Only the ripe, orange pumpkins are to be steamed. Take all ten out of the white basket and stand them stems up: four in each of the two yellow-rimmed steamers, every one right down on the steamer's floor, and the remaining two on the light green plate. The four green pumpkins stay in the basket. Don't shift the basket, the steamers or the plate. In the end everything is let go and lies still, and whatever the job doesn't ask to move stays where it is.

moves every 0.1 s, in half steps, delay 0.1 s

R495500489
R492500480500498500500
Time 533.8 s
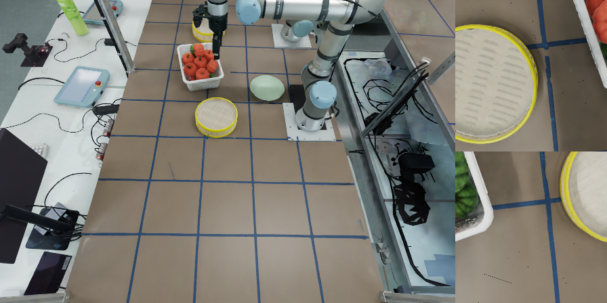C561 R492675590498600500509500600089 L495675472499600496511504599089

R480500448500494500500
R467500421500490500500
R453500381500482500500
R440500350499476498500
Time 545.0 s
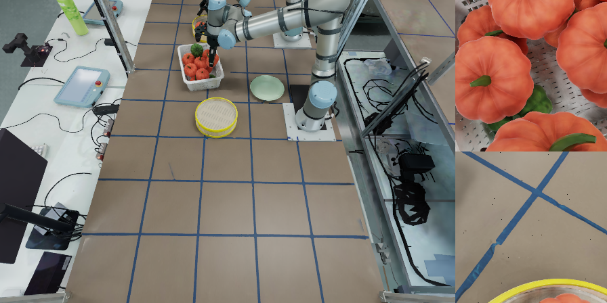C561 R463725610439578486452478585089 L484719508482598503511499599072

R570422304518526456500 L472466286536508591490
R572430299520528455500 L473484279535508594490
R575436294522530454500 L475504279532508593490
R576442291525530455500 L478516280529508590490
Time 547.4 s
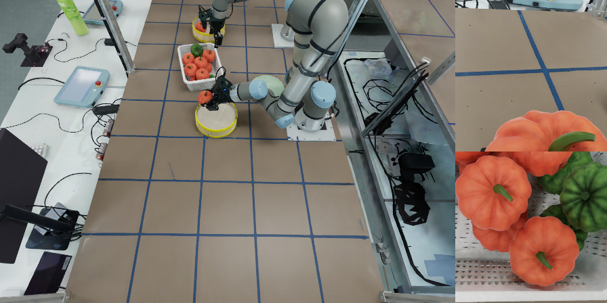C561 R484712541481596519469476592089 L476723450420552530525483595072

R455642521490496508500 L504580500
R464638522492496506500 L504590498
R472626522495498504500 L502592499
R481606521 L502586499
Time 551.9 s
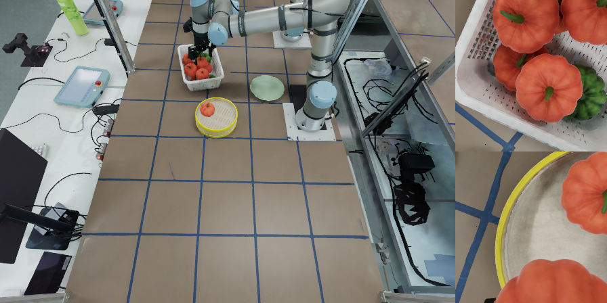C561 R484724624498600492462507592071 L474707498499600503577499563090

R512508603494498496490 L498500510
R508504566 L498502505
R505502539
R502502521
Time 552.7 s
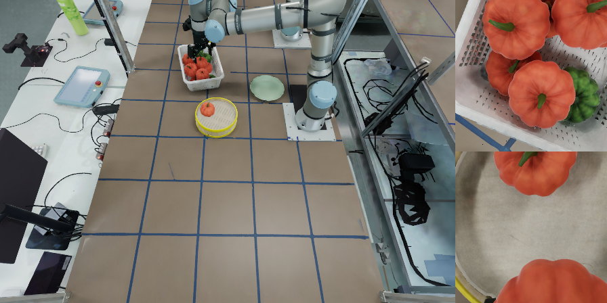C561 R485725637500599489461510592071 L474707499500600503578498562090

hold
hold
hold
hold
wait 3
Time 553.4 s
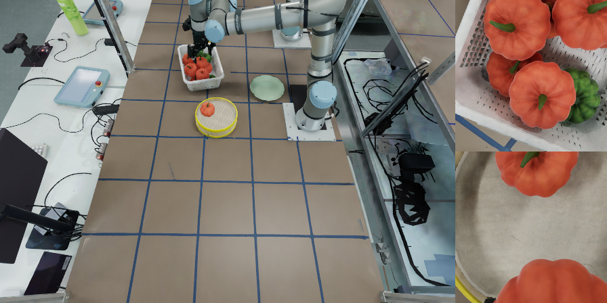C561 R485725637500599489461510592071 L474707499500600503578498562090

hold
L497510503
L493522509
R501512502 L487556516
R501524502 L482592525
R501556502 L484626524
R502586499 L488648522
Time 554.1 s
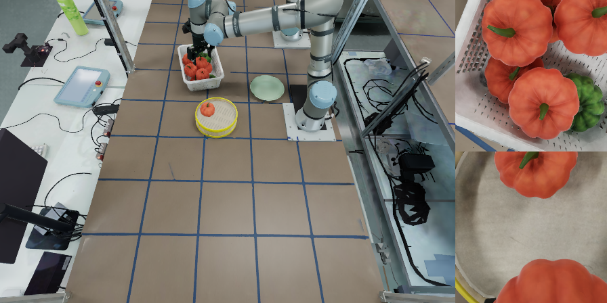C561 R485726637499599489461510592071 L472714501500600503578498562090

R502596499 L492644516
R502598499 L496630512
R504590498 L499610507
R504584498 L500594504
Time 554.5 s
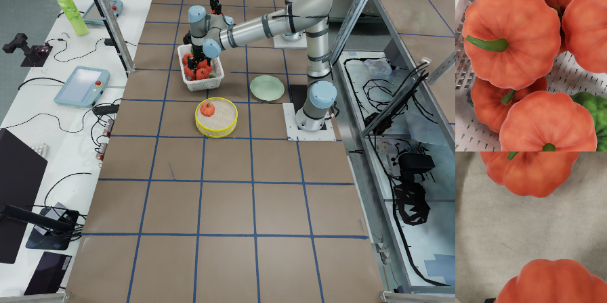C561 R485737637499599489461510592071 L471731503500600503578498562090

R504566498 L502572504
R504552498 L501554502
R504534498 L501536502
R502522499 L501522502
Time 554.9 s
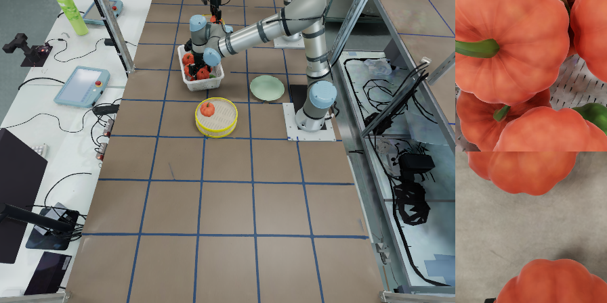C561 R485744637499599489461510592071 L471739503500600503578498562090

R502514499499500498518 L501514502499500498460
R502510499499500498518 L501508502499500498460
R502508499499500498519 L501506502499500498460
R502506499499500498519
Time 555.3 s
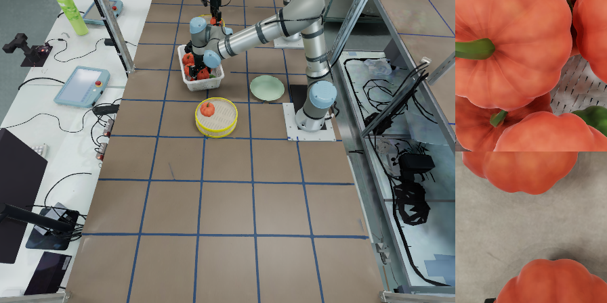C561 R485745637500599489461510592074 L471741503501600502578498563079

R502504499499500498515 L500500500500500500467
L502500499500500500475
L502500499500500500475
L502500499500500500475
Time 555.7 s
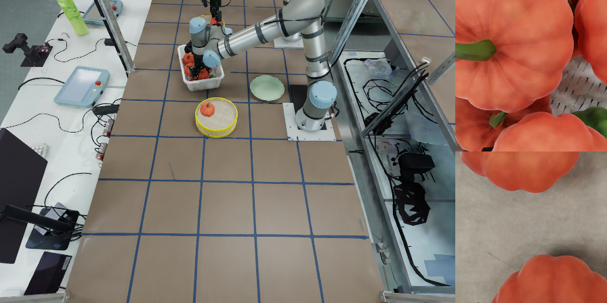C561 R485746637500599489461511592089 L471740503500600502578498563070

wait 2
R500486500 L502488499
R498474501 L502478499
R499440503 L502446499
R498408505 L500416500
R495380483 L506396484
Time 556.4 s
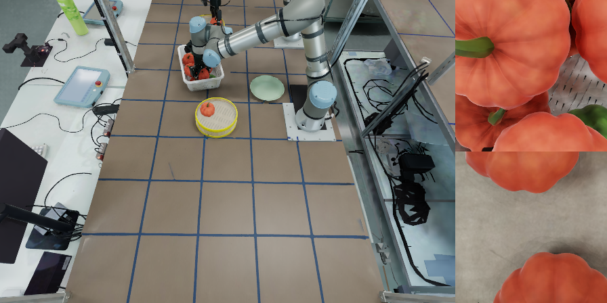C561 R485742637501599488461511592089 L471738503501600502578498563070

R495362461 L513388469501498502490
R488364414502502504500 L533396428498494501490
R485372374 L550406391498490501490
R481390339503504503500 L568424355498488501490
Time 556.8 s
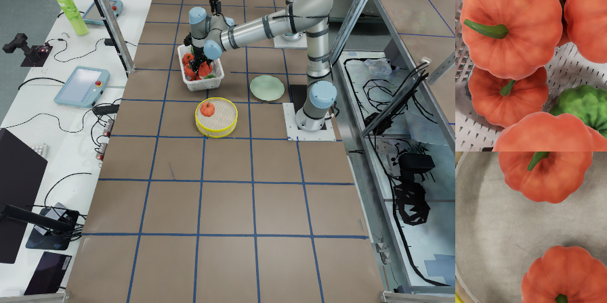C561 R484727631500599489462510592089 L474725498501600502577498564070

R480406316503506503500 L580440333498486501490
R478422301503506503500 L587458319496484502490
R479434292503506503500 L590472311496482502490
R479446288503506503500 L593488308496482502490
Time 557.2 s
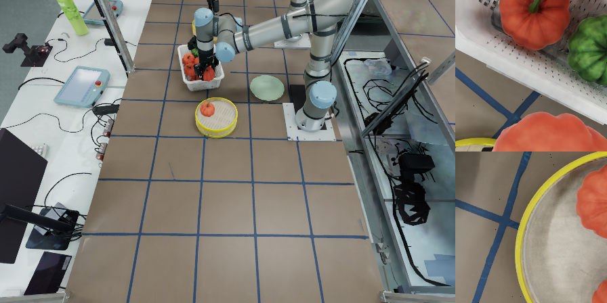C561 R481716609499600490464509593089 L483719478501600501573499568070

R478454284503506501500 L593498308496482502490
R478464284504506500500 L593510308496482502490
R477468282504506500500 L592520310496484502490
R479474282504506500500 L585530328496486502490
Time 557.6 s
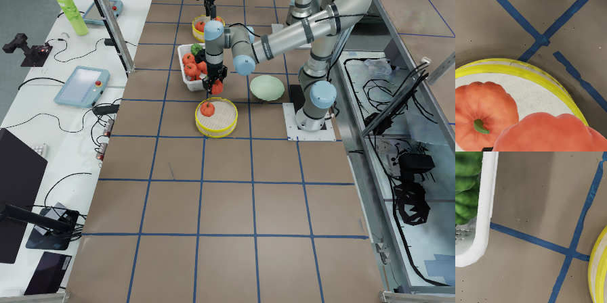C561 R478710583498600492466507594089 L494719455500600499568500573070

R478478280503506501500 L575536348498488501490
R478482280503506501500 L559534382498492501490
R479486282503506501500 L545528410498494501490
R480490300 L528518443
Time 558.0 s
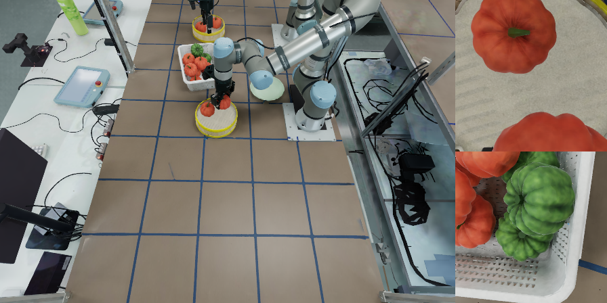C561 R475708557498600493468506595089 L502724438500600498564501576070

R482494317 L516510465
R486496356 L509504481
R489498390501502502500 L505500491
R494498429 L502498495
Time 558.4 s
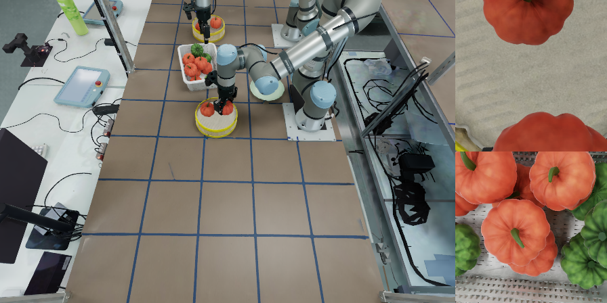C561 R473707536497600494469505595089 L504725434500600498564501577070

R496500458 L501498497
R499500477
R500500489
R500500494
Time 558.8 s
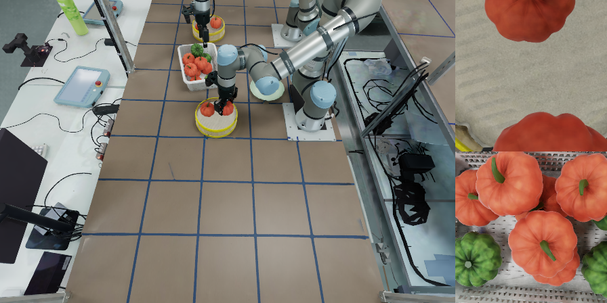C561 R473707531497600494470505595089 L504725433500600498564502577070

hold
hold
hold
hold
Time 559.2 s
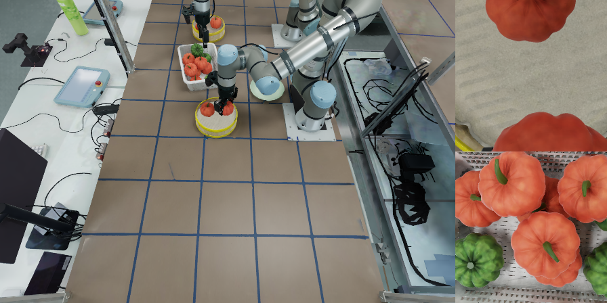C561 R472707530497600494470505595089 L504725433500600498564502577070

hold
R494512500
R488522498
R475558493 L500512500
R465588489 L500524500
R467624488 L500556500
R471648488 L503586501
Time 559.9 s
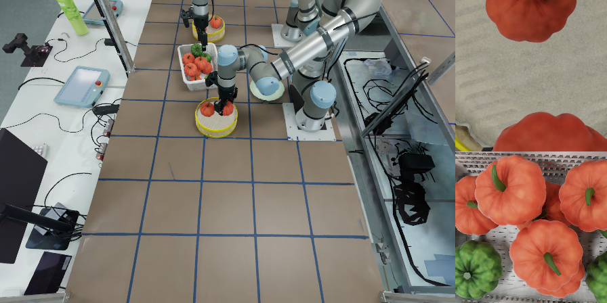C561 R469714529497600494470505595089 L504727433500600498564502577070

R481644491 L503598501
R489632494 L503600501
R496612495 L503592501
R498594496 L501584502
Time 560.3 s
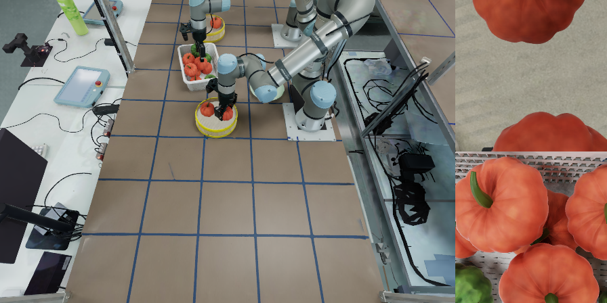C561 R467731528497600494470505595089 L504738433500600498564502577070

R501572497 L501566502
R501554497 L501550502
R502536499 L500532500
R502522499 L502520499
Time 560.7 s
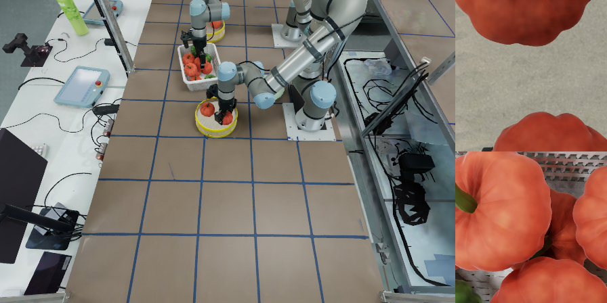C561 R467739528497600494470505595089 L504746433500600498564502577070

R502514499500500500460 L502512499500500500520
R502508499500500500460 L502508499500500500520
R500506500500500500460 L502504499500500500520
R501504502 L500504500500500500520
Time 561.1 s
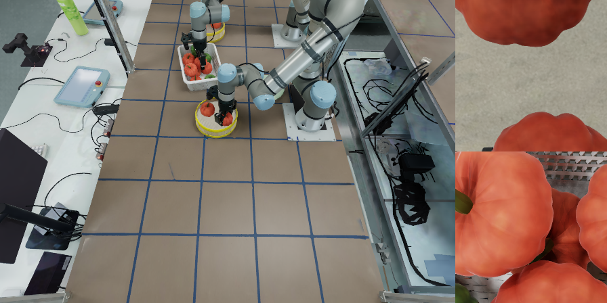C561 R467740528496600494470505595074 L504747433500600498564502577080

R501502502502500499469 L500502500500500500518
R503502501502500499473
R503502501502500499473
R503502501501500497473
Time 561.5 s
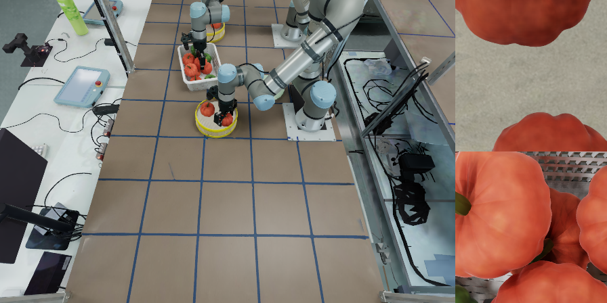C561 R467740528496600494470504595072 L504747433500600498564502577090

hold
hold
hold
hold
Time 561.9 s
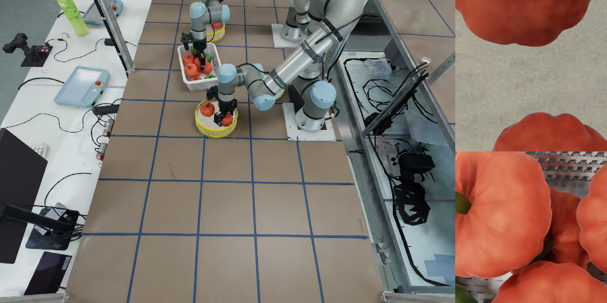C561 R467740528497600494470504595072 L504747433500600498564502577089

hold
R501490502 L500486500
R501476502 L500474500
R502442506500504500490 L498444505
R501406508500508500490 L493416509502498499500
R504378546501524502490 L472396542504492498500
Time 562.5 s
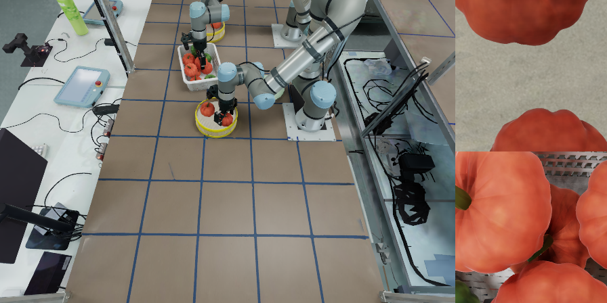C561 R467737528498600495471504595072 L505743433500600498564502577089

R508364583503540501490 L453384574506486498500
R514378633503558501490 L429384612507476495500
R521396671504574500490 L413388640507470495500
R528424698505586502490 L401396662508464492500
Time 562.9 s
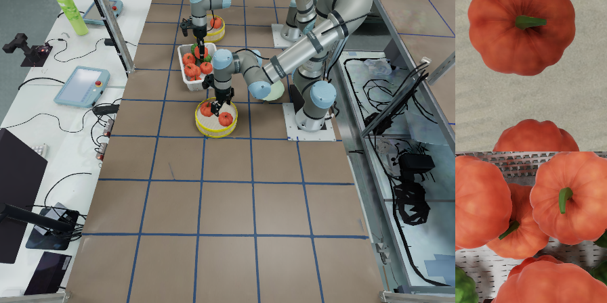C561 R469722542496600497493503600072 L497728445502600501557499582089

R531444715505596502490 L393406674510460492500
R534466722504602505490 L389416682509456490500
R533480725504606505490 L387422688511454489500
R533496727503608507490 L384430691510454487500
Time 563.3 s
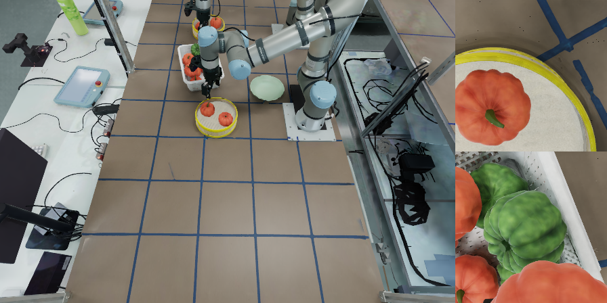C561 R472717565495600500528501596072 L485719463505600504543494590089

R534506728503606507490 L383436694510454487500
R533518727503602507490 L381444694508458488500
R533528727501596508490 L381450694508460488500
R529536707501582508490 L391462682506466489500
